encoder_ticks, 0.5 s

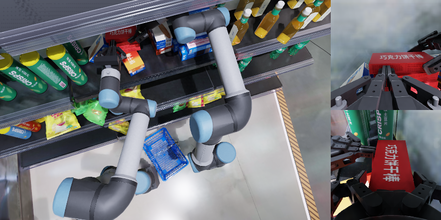R joints -181 -75 59 -90 -34 -71, 631 70 1207, 17 82 -54, 98 -21 -1, 85. L joints -207 -97 112 -190 -78 -1, 596 155 1201, 96 -26 -9, -26 -97 0, 1. Camera 0 104 1894, 31 -10 -95, -31 -95 0
-14,1198,2721,1028,1658,1236,85,-306,941,3323,-109,1159,2037,1

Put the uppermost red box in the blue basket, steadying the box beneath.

-13,1199,2716,1027,1656,1238,62,-306,941,3323,-109,1158,2037,0
